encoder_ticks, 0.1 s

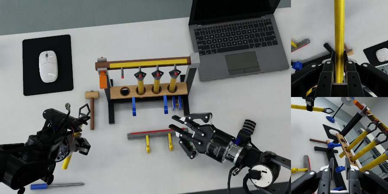R joints 20 -34 27 96 6 6 7, 374 -54 184, 60 75 -28, 72 -35 60, 25. L joints -97 38 46 -104 59 -6 17, 371 224 153, 38 -17 -91, 48 88 4, 16. Camera 93 54 1212, 33 -3 -94, -9 -100 0
2281,1656,2357,3135,2119,2120,2123,25,943,2475,2570,865,2719,1980,2242,16

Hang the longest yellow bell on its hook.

2392,1567,2317,3161,2037,2113,1961,25,996,2530,2590,757,2911,2221,2320,0
